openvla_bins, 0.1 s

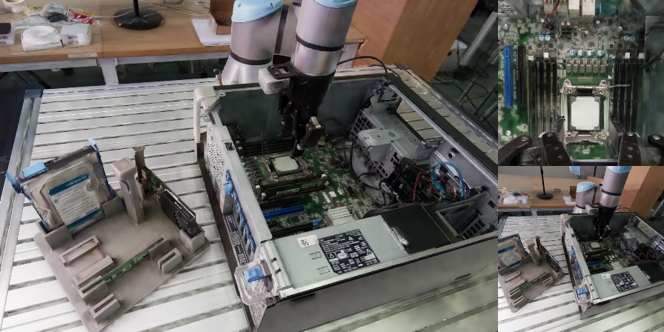R 87 -48 644, -11 69 72, -32 -71 63, 52. Camera 512, 11 -69 -71

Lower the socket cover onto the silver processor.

131 124 125 130 114 113 49
